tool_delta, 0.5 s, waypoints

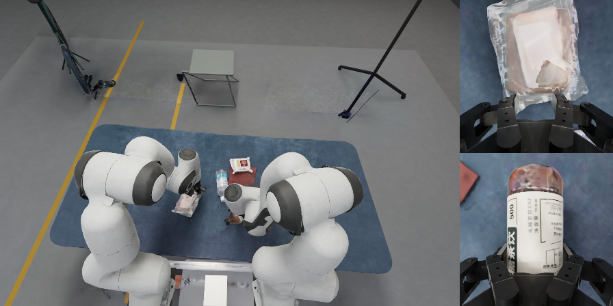R 98 1131 417, 20 97 13, 49 2 -87, 63. L -148 1139 526, -1 100 -4, -89 1 45, 42. Camera 1162, 2 83 56, 100 -3 0

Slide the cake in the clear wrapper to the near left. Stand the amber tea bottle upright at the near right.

R505503501499502499467 L609499495500497499499
